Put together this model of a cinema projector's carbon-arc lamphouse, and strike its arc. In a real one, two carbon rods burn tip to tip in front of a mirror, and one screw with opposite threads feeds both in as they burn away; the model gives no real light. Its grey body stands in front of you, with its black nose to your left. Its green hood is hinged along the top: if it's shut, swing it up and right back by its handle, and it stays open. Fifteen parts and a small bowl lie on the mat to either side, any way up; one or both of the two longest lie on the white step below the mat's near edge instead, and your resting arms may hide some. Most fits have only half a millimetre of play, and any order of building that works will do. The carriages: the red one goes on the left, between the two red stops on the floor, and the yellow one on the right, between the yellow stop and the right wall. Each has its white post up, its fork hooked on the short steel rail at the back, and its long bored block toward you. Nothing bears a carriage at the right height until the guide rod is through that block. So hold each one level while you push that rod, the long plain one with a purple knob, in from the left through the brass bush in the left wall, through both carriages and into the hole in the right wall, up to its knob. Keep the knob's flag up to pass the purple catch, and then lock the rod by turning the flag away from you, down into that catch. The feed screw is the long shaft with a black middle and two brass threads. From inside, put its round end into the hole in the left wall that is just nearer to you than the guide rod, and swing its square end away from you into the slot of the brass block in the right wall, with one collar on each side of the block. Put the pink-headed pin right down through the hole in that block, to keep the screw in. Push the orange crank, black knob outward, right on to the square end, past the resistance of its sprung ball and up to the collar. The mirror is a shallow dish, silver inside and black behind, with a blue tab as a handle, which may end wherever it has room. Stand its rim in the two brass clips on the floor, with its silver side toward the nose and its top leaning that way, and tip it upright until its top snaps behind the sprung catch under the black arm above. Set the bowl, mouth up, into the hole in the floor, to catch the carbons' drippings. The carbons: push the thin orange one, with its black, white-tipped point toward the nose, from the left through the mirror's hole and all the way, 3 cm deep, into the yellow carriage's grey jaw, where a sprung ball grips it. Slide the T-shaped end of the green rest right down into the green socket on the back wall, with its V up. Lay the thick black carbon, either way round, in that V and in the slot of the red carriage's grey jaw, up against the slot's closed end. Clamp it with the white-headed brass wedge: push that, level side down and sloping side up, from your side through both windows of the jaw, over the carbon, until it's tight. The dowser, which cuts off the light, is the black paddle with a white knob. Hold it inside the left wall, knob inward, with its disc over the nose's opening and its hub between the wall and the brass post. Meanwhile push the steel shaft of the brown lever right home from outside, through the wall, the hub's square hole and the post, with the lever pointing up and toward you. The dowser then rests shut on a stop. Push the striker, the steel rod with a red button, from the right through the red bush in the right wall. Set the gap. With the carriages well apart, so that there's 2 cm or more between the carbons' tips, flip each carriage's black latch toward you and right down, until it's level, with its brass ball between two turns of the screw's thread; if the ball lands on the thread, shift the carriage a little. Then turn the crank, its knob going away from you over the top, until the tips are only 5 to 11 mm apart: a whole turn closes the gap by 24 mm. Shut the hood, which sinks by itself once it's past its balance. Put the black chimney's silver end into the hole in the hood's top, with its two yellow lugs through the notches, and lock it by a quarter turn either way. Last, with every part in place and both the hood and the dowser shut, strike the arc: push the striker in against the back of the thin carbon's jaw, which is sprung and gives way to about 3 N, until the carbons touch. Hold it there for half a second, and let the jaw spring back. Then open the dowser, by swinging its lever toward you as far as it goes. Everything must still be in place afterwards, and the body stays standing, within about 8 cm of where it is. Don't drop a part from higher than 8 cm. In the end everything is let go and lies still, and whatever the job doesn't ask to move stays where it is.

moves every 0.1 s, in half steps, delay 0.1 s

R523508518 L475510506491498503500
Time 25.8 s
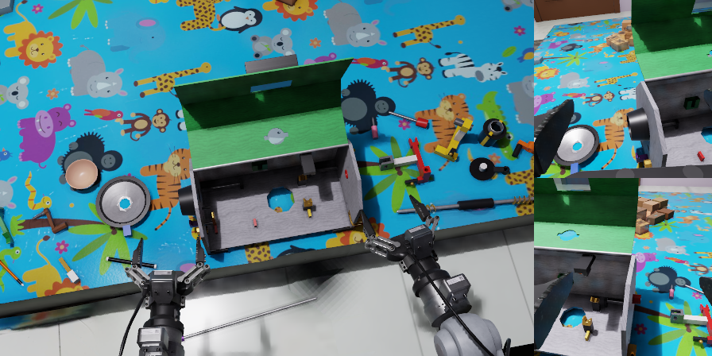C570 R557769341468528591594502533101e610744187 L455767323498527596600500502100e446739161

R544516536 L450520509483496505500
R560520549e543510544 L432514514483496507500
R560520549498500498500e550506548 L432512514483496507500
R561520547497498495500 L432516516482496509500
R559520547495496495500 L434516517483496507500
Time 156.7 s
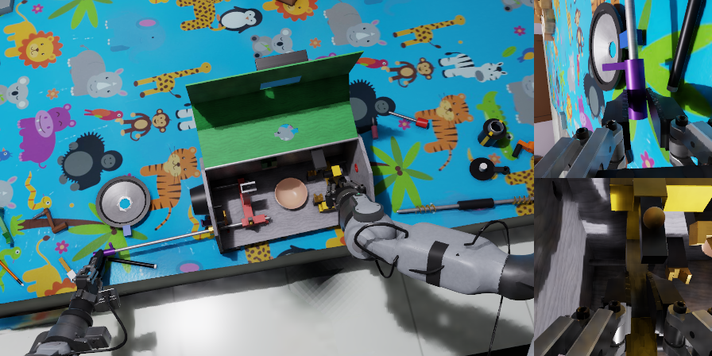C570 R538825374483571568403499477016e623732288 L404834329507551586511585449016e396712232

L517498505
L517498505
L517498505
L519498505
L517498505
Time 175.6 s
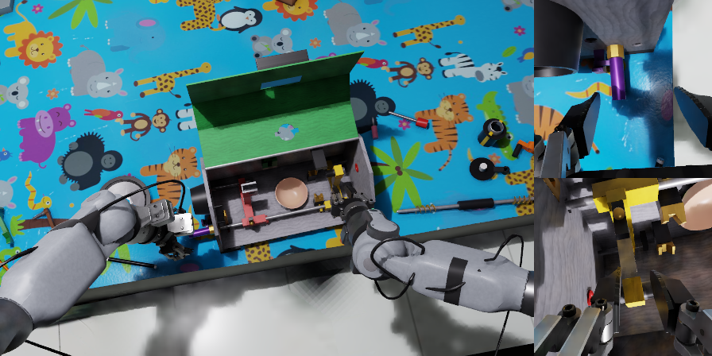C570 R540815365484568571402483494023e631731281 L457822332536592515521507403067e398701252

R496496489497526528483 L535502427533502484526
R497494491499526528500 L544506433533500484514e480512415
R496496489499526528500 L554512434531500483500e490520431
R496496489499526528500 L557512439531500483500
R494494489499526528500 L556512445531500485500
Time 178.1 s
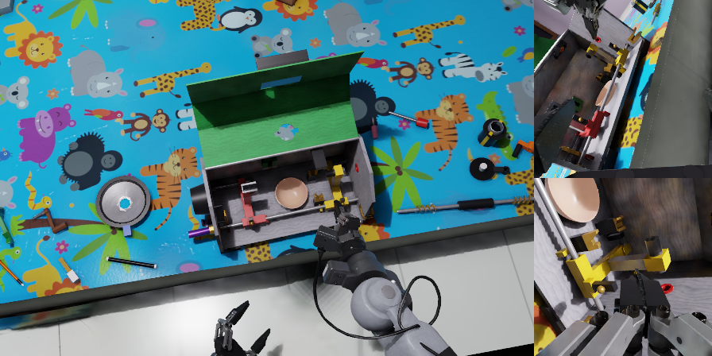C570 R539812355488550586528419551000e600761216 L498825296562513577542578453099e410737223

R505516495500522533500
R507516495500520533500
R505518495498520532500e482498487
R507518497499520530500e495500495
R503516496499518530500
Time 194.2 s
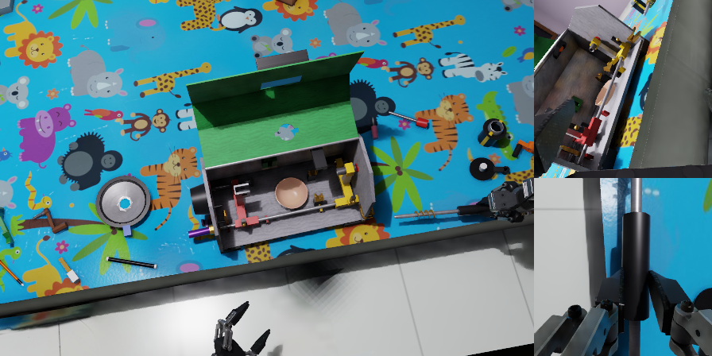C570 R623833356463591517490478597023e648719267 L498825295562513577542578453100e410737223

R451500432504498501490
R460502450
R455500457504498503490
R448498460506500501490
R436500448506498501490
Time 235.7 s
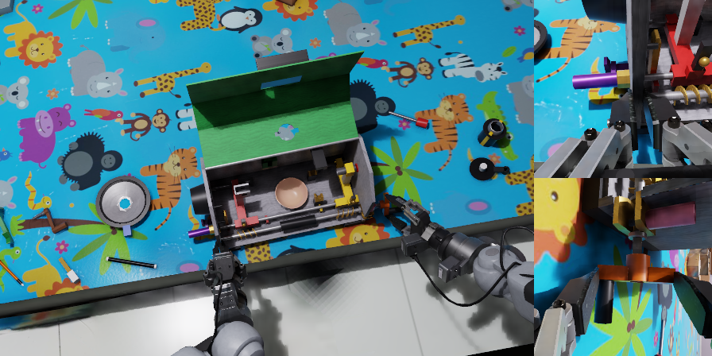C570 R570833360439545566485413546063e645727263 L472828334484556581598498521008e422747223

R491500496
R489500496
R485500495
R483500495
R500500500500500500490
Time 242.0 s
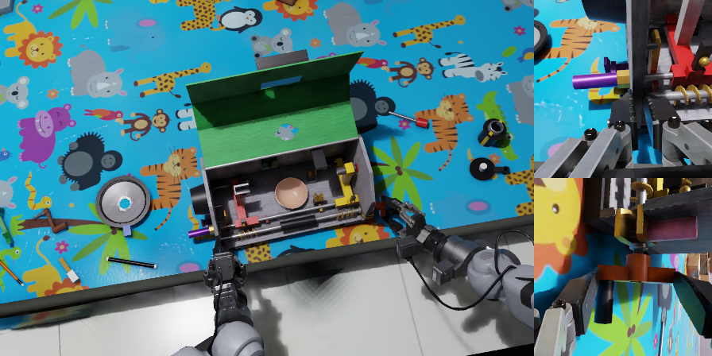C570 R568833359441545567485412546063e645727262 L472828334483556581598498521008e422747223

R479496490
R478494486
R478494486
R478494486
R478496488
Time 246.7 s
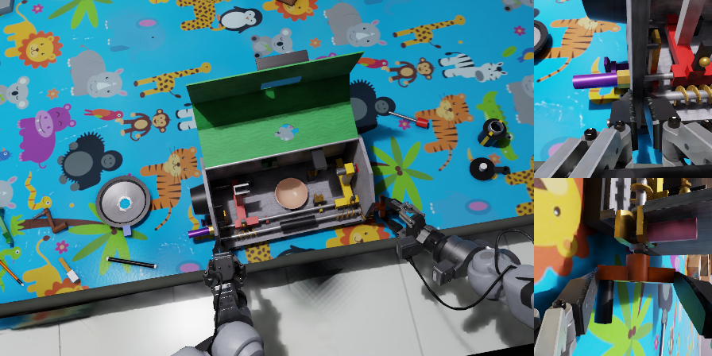C570 R568833359440545566485412546062e645727263 L472828334483556581598498521008e422747222

R496500499
R494500499
R492498499
R488498498
R487498496
R489498496
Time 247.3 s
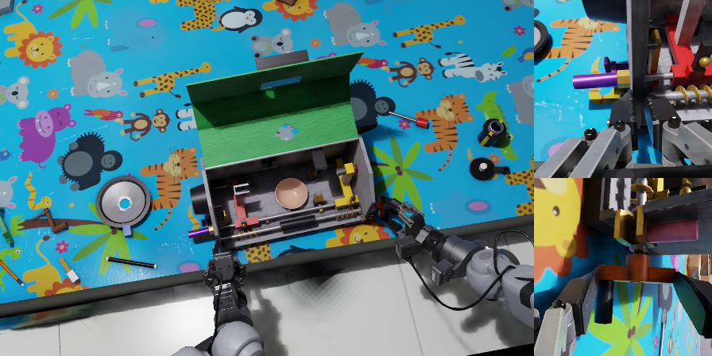C570 R568833359441545567485412546062e645727263 L472828334483556581598498521008e422747223

R489498496
R489498496
R489498496
R489498496
R489498496
R489498496
R489498496
R489498496 L506500503
R489498496 L511500504
R489498496 L513500504
R489498496 L512500502
R489498496 L512500502
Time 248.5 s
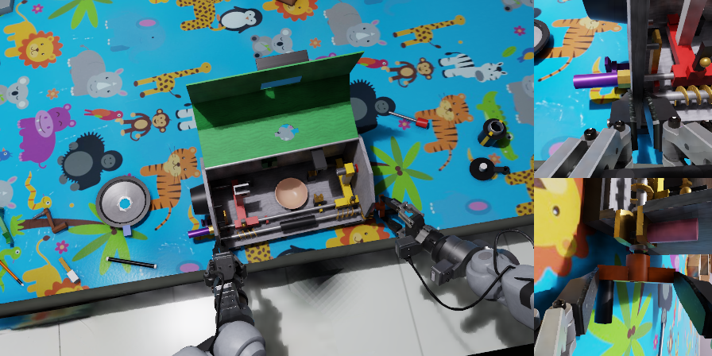C570 R568833359441545567485412546062e645727263 L472828334482556581597499522008e422748223

R489498496 L511500504
R489498496 L511500504
R489498496 L512500502
R489498496 L512500502
R489498496 L511500504
R489498496 L511500504
R485498493499498504490 L512500502
R481496491499498506490 L512500502
R477496490499498506490 L511500504
R474494487 L511500504
R470494487 L512500502
R466494484 L512500502
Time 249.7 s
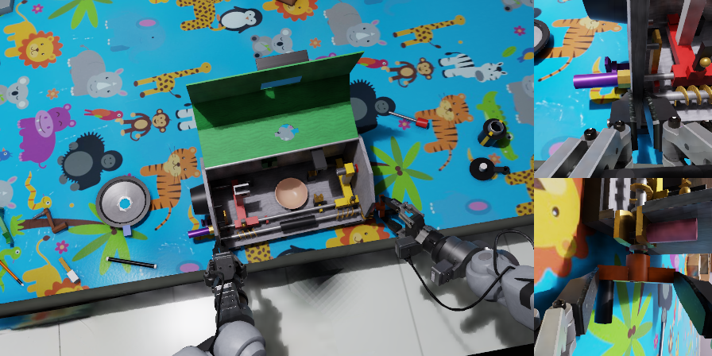C570 R568833359441545567485412546062e645727262 L472828334482556581597499522008e422748223

R465492482499496504490 L511500504
R461492479499494506490 L511500504
R461492479499494506490 L512500502
R463492481499494506490 L512500502
R461492481499494506490 L511500504
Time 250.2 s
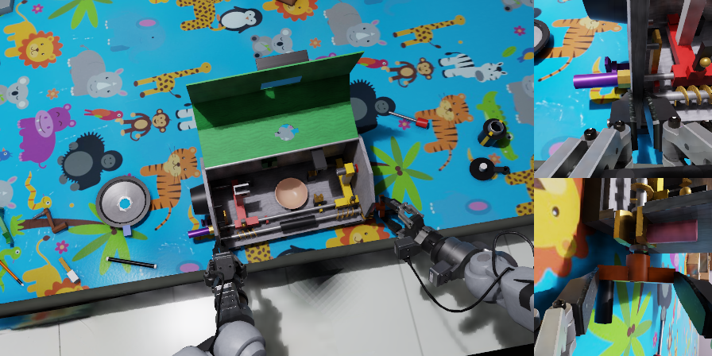C570 R568833359442545568485412546062e646727262 L472828334482556581597499522008e422748223

R461494481497494506490 L511500504
R461494481497494508490 L512500502
R461492481499494508490 L512500502
R461492481499494508490 L511500504
R460494483499494508490 L511500504
R500500500500500500490 L512500502
L512500502
R496500499 L511500504
L511500504
R496500497 L512500502
R496500497 L512500502
L511500504
R496498499 L511500504
R496498499 L512500502
R496500497 L512500502
L511500504
L511500504
R492498497499494504490 L512500502
R487496494499490508490 L512500502
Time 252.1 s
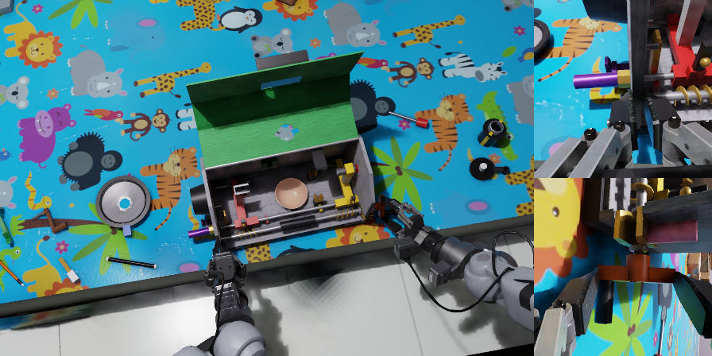C570 R568833359442545567485413546062e646727262 L472828334482556581597499522008e422748223

R481498495499492506490 L511500504
R477498494499494504490 L511500504
R477498494499494504490 L512500502
R473498491499494504490 L512500502
R470496489499494504490 L511500504
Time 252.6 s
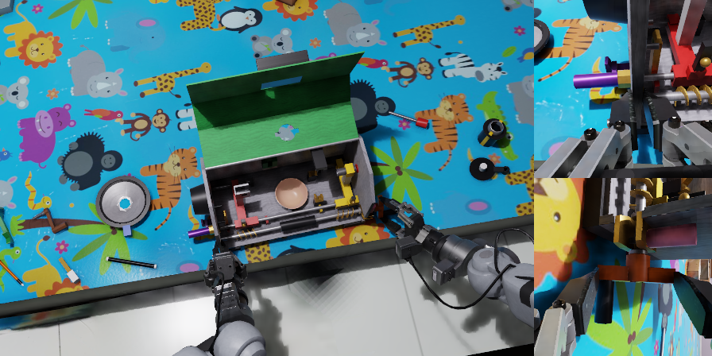C570 R567833359438545565485412546062e645727263 L472828334482556581598499522008e422748223

R466494484499494506490 L511500504
R468492484499494506490 L512500502
R468492484499494506490 L512500502
R468494484499494506490 L511500504
R468494484499494506490 L511500504
R468494484499494506490 L512500502
R466494486499494506490 L512500502
R466494486499494506490 L511500504
R466494486499494506490 L511500504
R500500500500500500490 L512500502
L512500502
R498500498 L511500504
R500500498 L511500504
L512500502
L512500502
L511500504
L511500504
L512500502
L512500502
L511500504
L511500504
L512500502
R500500500 L506500501
R502500500 L500500500
L500500500
R502500500500500500514 L500500500500502500526
R502500500500500500509 L500500500500502500526
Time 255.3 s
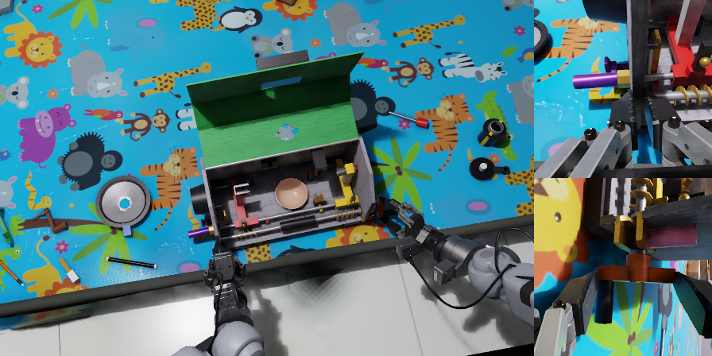C570 R567833358438544564485412546063e645727263 L472828334484556581598498521012e422747223

R502500500500500500507 L498500502500500500521
R511500506 L488502500500498502506
R511500506 L488502500
R509500504 L488502500
R509500504 L488502500
R509500504 L488502500
R508502503 L490502500
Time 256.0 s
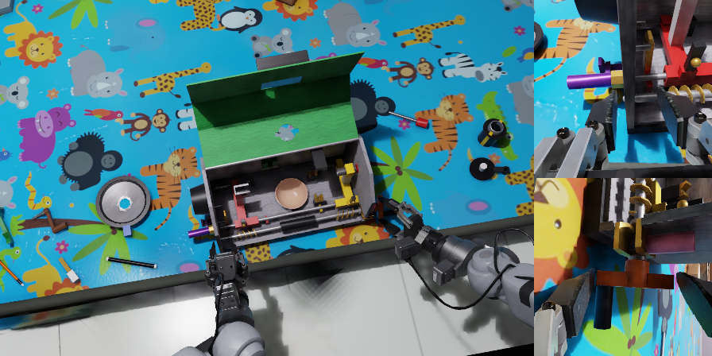C570 R566833358437544564485412546070e645728263 L473828334485556581598497520033e422747223

R508502503 L492502501
R506500503 L492502501
R506500503 L494500501
R506500503
R506502503
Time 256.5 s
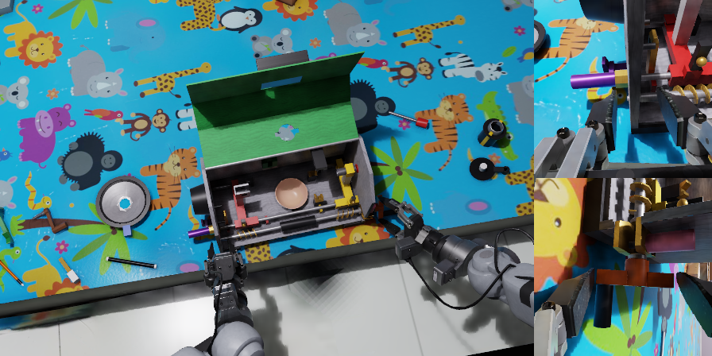C570 R566833358437544564485412546070e646726262 L472828334484556581598498521033e421747221

R506502503
R504500503
R504500503
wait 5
R519488485 L506486479
R534478469 L512470457
R535476451 L512466443
R522476445499498506500 L507468440
R497480437497498516530 L474476453500502500508
R480490431497498520530 L454484461500502500508
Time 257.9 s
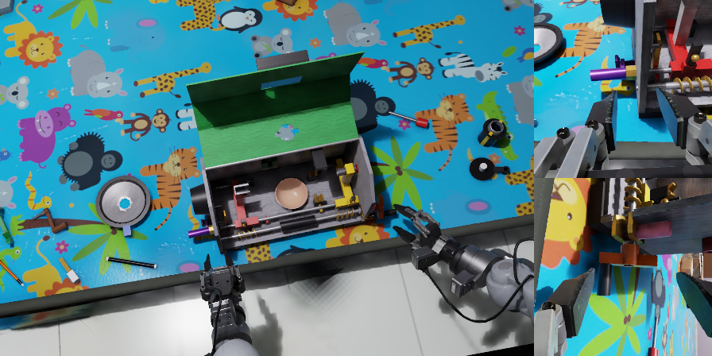C570 R573827350436542565488411545075e651720259 L471820325483556581598499521034e416743217

R471496434497496520520 L446490470500500500506
R471498434497496520505 L447492476
R471496434498496522500 L441494479502502500500e468460464
R470498430496496522500 L434496480e470458464
R472498430496496522500 L433508488
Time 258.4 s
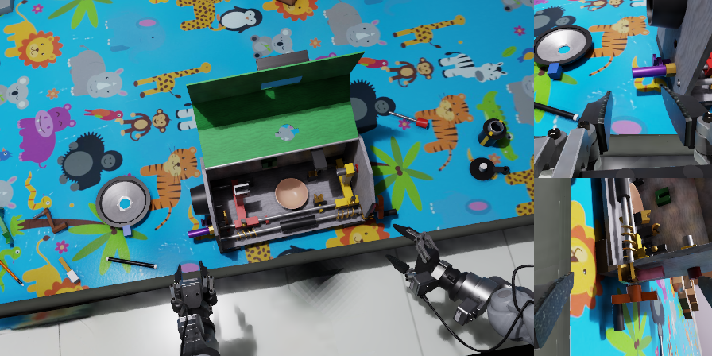C570 R566823334427528562505411546100e651722254 L454818318484554582598499520041e406732210

R472496430496496524500 L435516503502500500500
R472498430496498522500e489528472 L432520508
R471498432496498522500e487528471 L434530517
R471494432496498524500 L436532527502500502500
R475496435498498522500 L439530534
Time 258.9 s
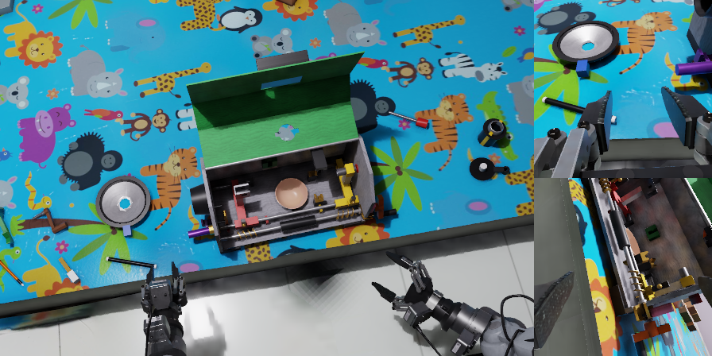C570 R559820318421513560522415547100e649727250 L439823321485553583598499519041e403727208

R485502457498498512500 L440534532502498502500
R495508483 L443534535
L446532531504500501500e511518504
L462520520e510514500
L468522511
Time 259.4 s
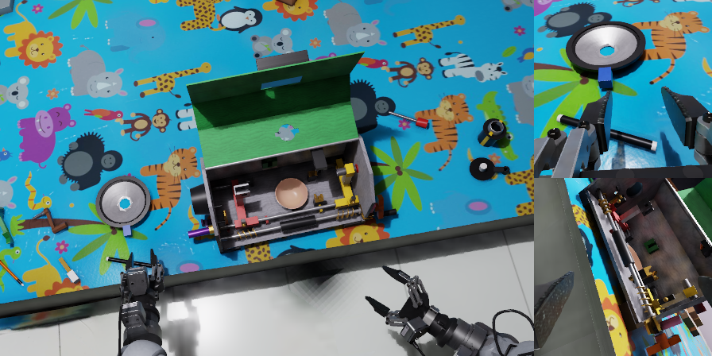C570 R557821312420509560526416548100e647730248 L426830329484551585598499519041e404729210

L476522512
L475518514
Re500496512 L477512514
Re500496514 L484510511
L486508510
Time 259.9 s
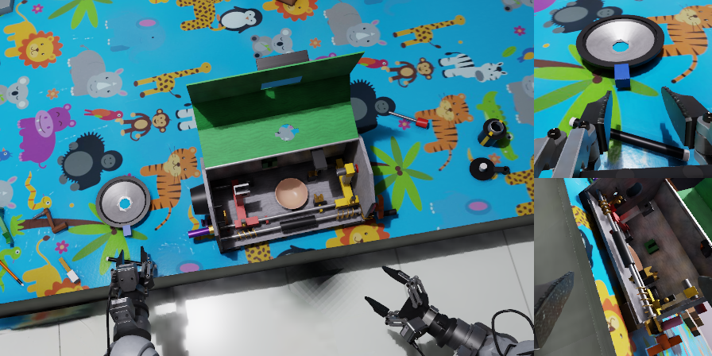C570 R556821312420509559527417549100e647730249 L421834331484551584598499519041e405731211

L488506510
L490508508
L490508508
L490506508502500500500
L495504505
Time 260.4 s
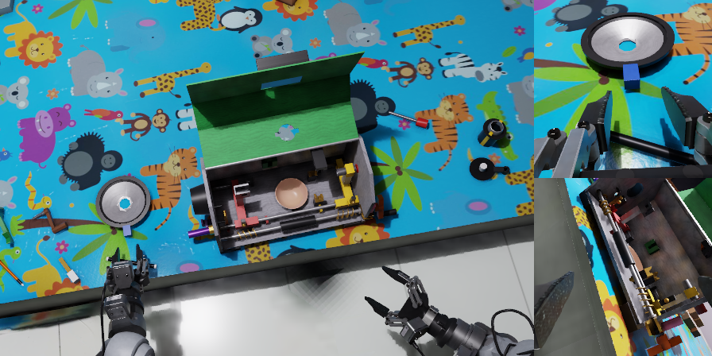C570 R556821312420509559526417549100e647730250 L418836333484551584598499519041e406732212

hold
hold
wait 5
L496512522
L491522537502498500500
L488520532
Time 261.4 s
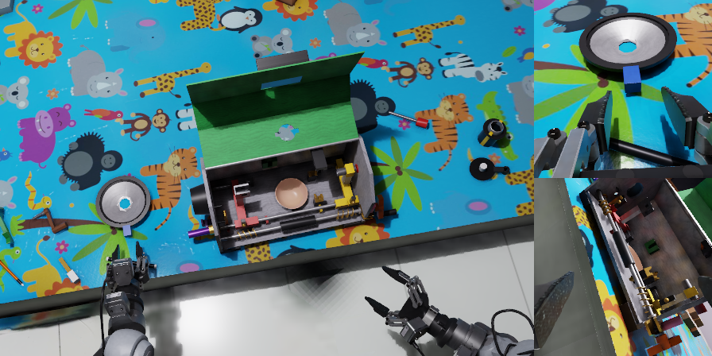C570 R556821312420509559526417548100e647730250 L418838337484550585598499519041e408734214

L488518524
L488516522
L492514523
L492508513
L492506511
